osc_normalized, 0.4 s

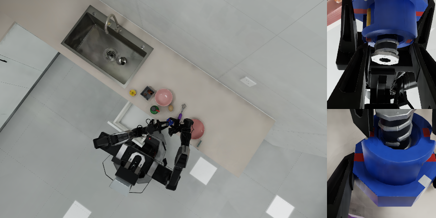R 435 -85 62, 5 80 -60, 73 39 57, 58. L 402 -72 96, 66 -66 -35, 72 44 53, 33. Camera 422 -28 1478, 5 3 -100, 49 -87 0

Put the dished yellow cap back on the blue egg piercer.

[0.000, 0.000, 0.000, 0.000, 0.000, 0.000, 0.63, -0.024, 0.019, 0.020, 0.001, -0.001, -0.007, 0.25]
